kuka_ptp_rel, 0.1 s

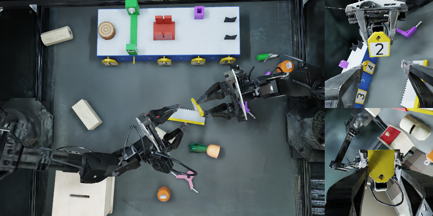R joints -36 0 63 123 62 -19, 56 -103 140, -25 95 -19, -69 -31 -66, 41. L joints -16 20 29 115 56 -102, 32 -44 132, 56 -81 -19, -69 -32 -65, 61. Camera -5 -37 868, 8 6 -99, 0 -100 -6

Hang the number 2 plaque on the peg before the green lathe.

R: PTP_REL {A1 -0.03, A2 -0.04, A3 -0.02, A4 -0.02, A5 -0.01, A6 0.05}
R: GRIP(30.3)
L: GRIP(61.2)
